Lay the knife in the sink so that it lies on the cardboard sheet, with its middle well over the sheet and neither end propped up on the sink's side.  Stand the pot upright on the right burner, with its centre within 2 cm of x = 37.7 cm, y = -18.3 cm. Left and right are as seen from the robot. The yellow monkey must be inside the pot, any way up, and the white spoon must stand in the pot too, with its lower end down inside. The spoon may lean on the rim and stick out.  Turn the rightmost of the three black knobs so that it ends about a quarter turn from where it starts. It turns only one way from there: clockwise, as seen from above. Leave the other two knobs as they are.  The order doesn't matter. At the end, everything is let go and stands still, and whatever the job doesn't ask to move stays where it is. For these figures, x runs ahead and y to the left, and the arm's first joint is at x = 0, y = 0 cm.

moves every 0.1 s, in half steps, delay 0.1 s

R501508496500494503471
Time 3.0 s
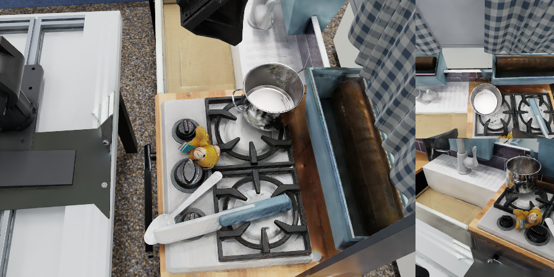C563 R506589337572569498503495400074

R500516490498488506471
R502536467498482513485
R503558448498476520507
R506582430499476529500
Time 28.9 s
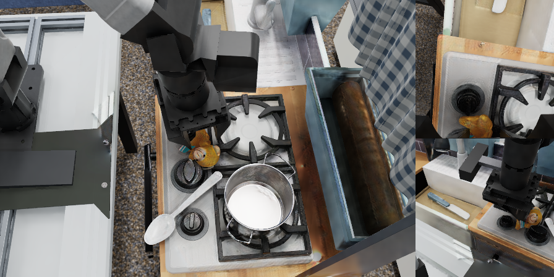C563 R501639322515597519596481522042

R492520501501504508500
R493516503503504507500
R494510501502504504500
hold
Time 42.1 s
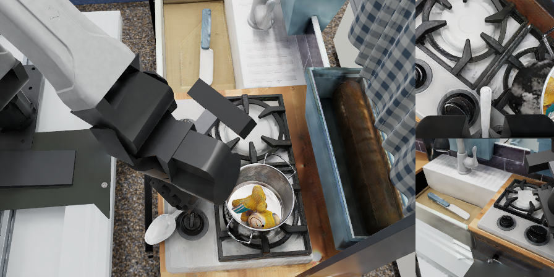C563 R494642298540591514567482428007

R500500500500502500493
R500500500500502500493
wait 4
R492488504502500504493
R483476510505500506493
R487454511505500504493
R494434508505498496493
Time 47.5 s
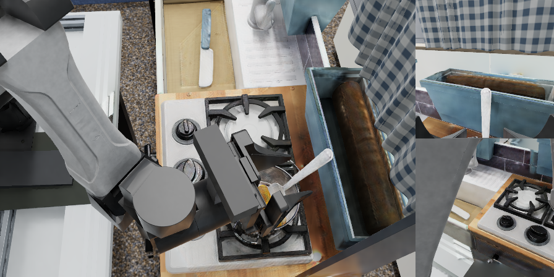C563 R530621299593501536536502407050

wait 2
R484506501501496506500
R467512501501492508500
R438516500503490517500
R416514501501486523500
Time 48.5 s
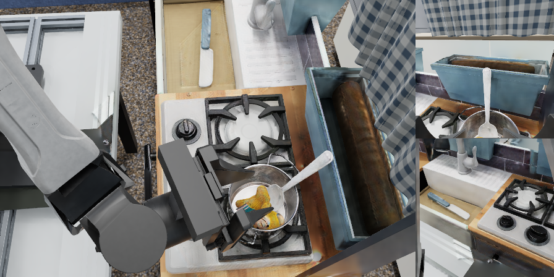C563 R516623294592514537536506407049

R448488517492482521500
R451478514489482519500
R445476514485480521500
R438476517484480523500
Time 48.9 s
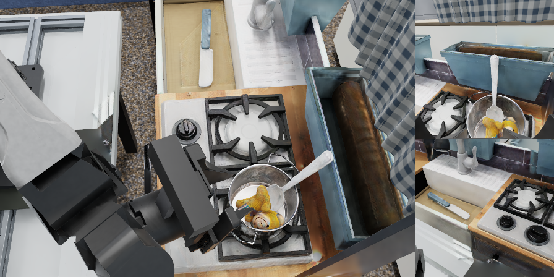C563 R509623294587527542542506409049

R430484511478478531500
R422490502471476536500
R422510488461474541500
R420534477456474547500
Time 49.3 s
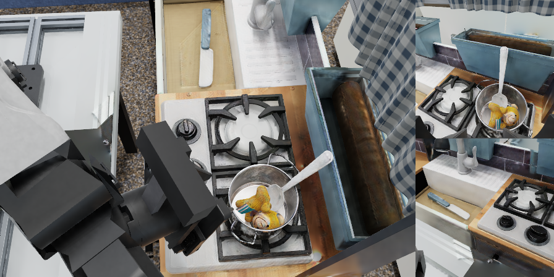C563 R503621292580541544548502412049

R440562481462478542500
R463578483470484535500
R479562495482488524500
R488544506491490516500
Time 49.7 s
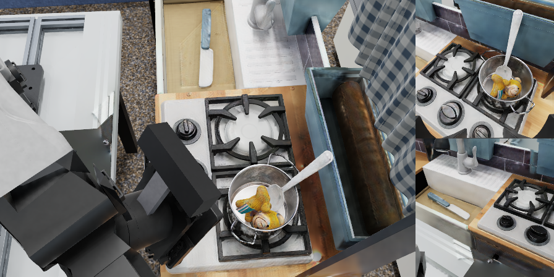C563 R495630288566563542554499416049

R496524509493490507500
R497514508495492504500
R499508504494492501500
R499506504494492501500
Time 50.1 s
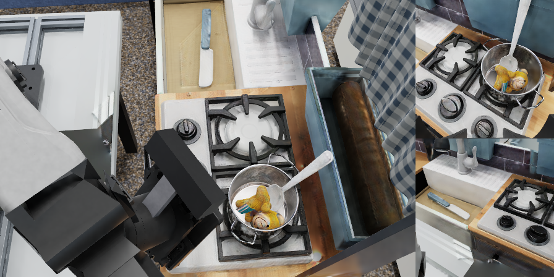C563 R494632289563565542556500417049

R501504506494492501500
R501504506494494501500
R501502506497494500500
hold
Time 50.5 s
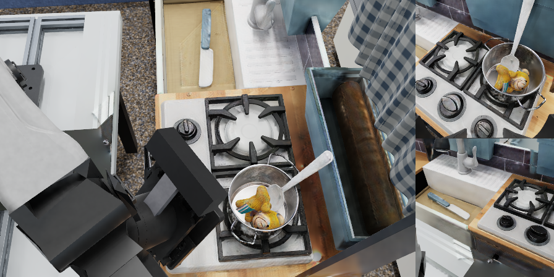C563 R495632289562566543558498418049

hold
hold
hold
hold
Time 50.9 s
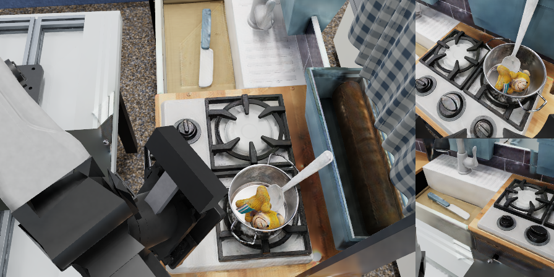C563 R495632289562566542558497419049

R500512497496502505500
R501524491491502506500
R501538491490502507500
R503548492490504507500
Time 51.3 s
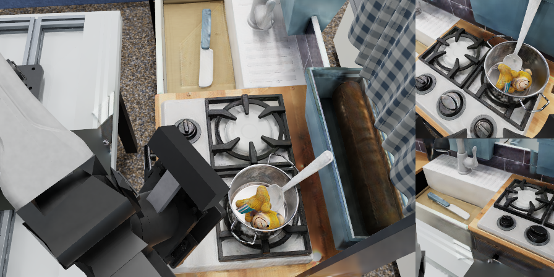C563 R495634289560568542559497420049

R504546495494504505500
R505538496496504502500
R504528495497504500500
R504522495500506500500
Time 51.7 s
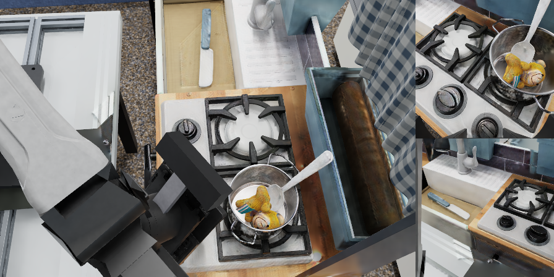C563 R494641290557571541560497420049

R504512495
R505506494
R505502494
R504502495
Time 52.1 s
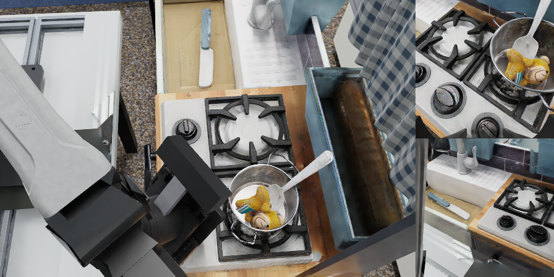C563 R494643290557571541560498420049

R504502495
R504502495
R504500495
hold
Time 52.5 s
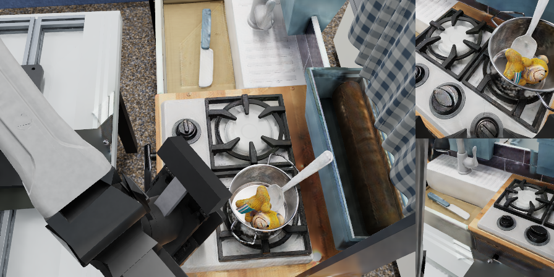C563 R494643290558571540559497419049

hold
hold
R499500502500500500495
R499500502500500500495
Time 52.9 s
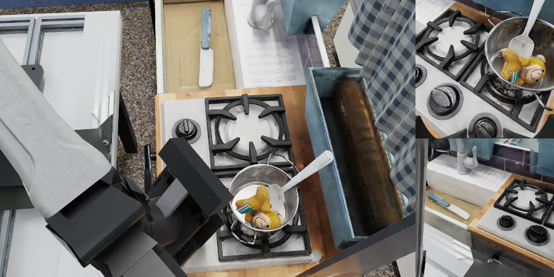C563 R494643289558571540558497419046

R500498500500498500493
R500498500500498500493
R501498498500498500495
R499498502500498500493
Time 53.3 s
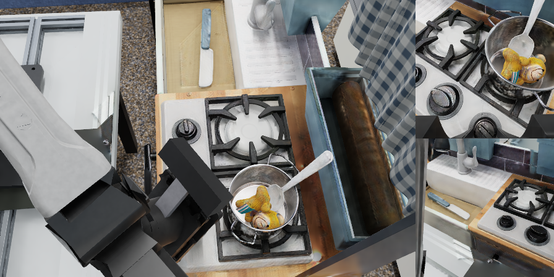C563 R494643289558571539558497419035

R499498502500498500493
R499498502500500500493
R500498500500500500495
R500498500500500500495
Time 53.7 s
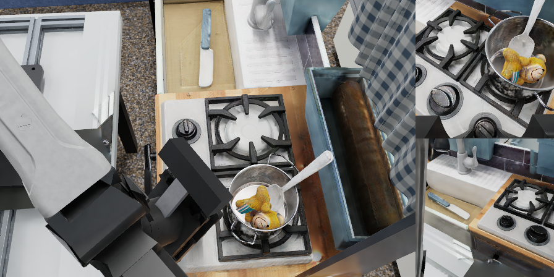C563 R494644289558571540558497419032

R509496487498518499507
R519494474497536498500
R522490469496562495500
R524488463495580494500
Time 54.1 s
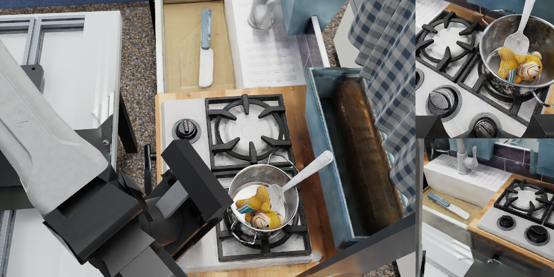C563 R494643289561571536551500414032

R523486462492590494500
R517486463492596494500
R511488464492598497500
R509488464494598495500
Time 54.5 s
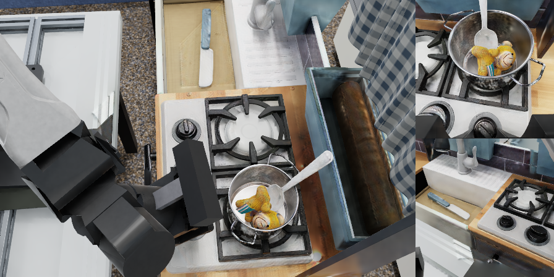C563 R493643290569571511515500401032

R502490467492598497500
R498492469492600497500
R492494470494602498500
R486496472494602498500
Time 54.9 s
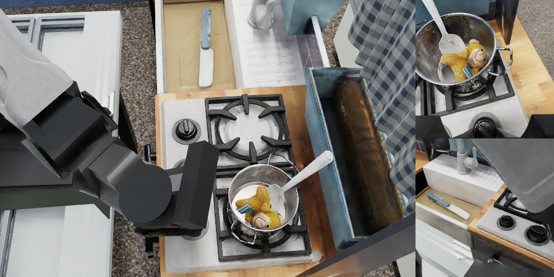C563 R492643291566573481473499404032

R483498475494600498500
R479500478493598500500
R479502482493590500500
R481502486493582500500
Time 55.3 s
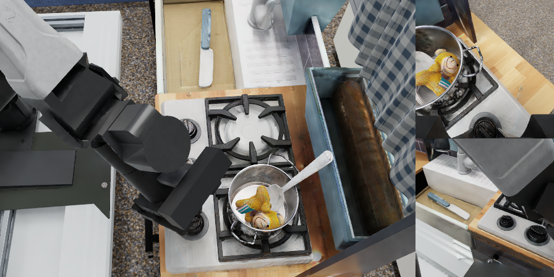C563 R491643292552573455437497423031

R487500491494558501500
R496500495498536503500
R496500495499520504500
R496500495499512504500
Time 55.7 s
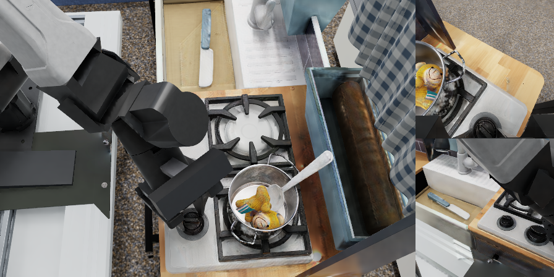C563 R491643293540571442420496440031

R496500495499508504500
R496500495499506504500
R496500495499506504500
R496500495499504504500
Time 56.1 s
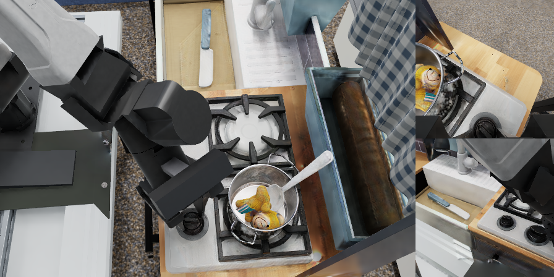C563 R491643293538571441418496443031

R496500495
R496500495
R498500496
R497500498499502502519
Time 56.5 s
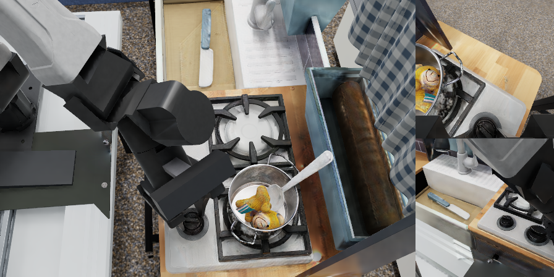C563 R491643293537572441418495443031

R497500498500500500519
R500500500500500500511
R506494502
R506494502
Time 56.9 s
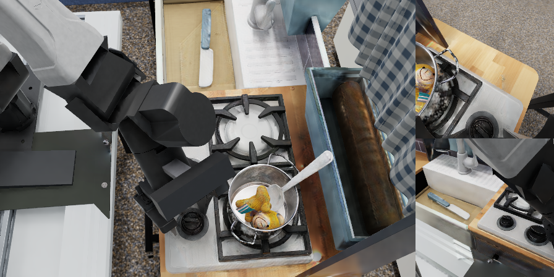C563 R490644292535572440417493444050

R506494502
R506496502
R497490508504498501500
R489484512505496506500
R486464519509488509500
R487446525511482508500
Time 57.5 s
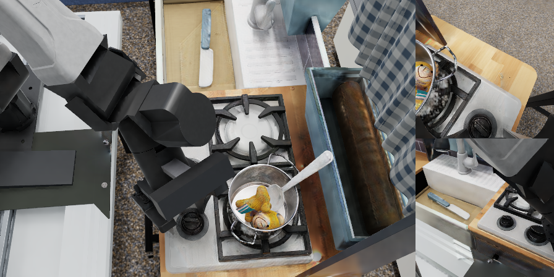C563 R488643293532574441418491444050

R484432533519462511500
R475430541525444516500
R462432542526432522500
R454436543527424524500
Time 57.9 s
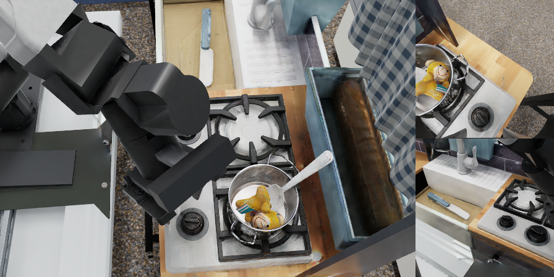C563 R487632294537578450426492433050

R460442535522432521500
R468446527517442517500
R484458518511460508500
R496466512506474502500
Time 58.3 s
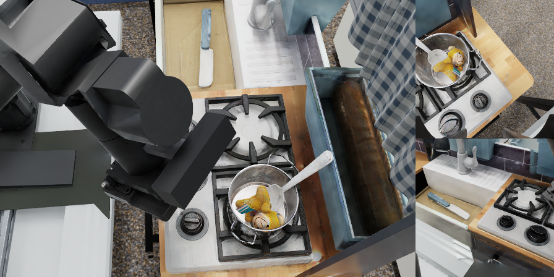C563 R483622294541585467446493416050

R499478509503484500500
R500486510504490498500
R501490508502492497500
R503488507502492497500
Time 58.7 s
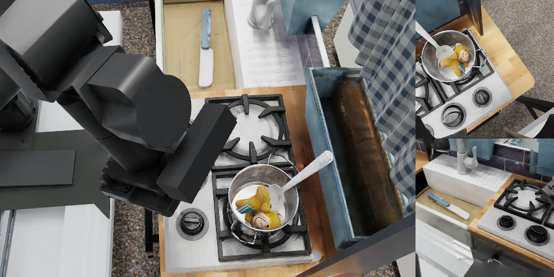C563 R483620295541586471452493413050

R505488504501494496500
R505488504501494496500
R506488502501496496500
R503490502
